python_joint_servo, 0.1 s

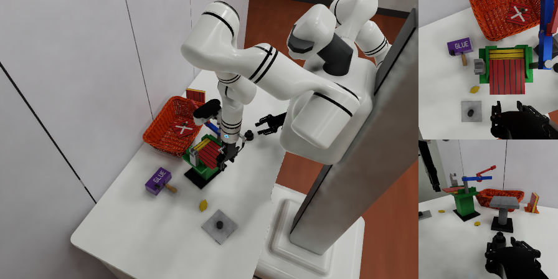R joints -48 109 -120 -75 -34 -44 23, 172 -145 51, 79 45 -42, 50 -87 0, 41. L joints -107 -70 18 -120 -89 27 99, 214 151 154, 1 0 -100, -37 -93 0, 44. Camera 59 662 912, 25 -59 -77, -92 -39 0
right.servo_j([-0.838, 1.895, -2.103, -1.317, -0.591, -0.774, 0.406])
right.gripper.move(0.041)
left.servo_j([-1.860, -1.218, 0.308, -2.089, -1.554, 0.466, 1.735])
left.gripper.move(0.044)

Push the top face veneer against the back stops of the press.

right.servo_j([-0.816, 1.920, -2.111, -1.315, -0.601, -0.739, 0.409])
right.gripper.move(0.042)
left.servo_j([-1.834, -1.253, 0.309, -2.028, -1.594, 0.465, 1.786])
left.gripper.move(0.046)
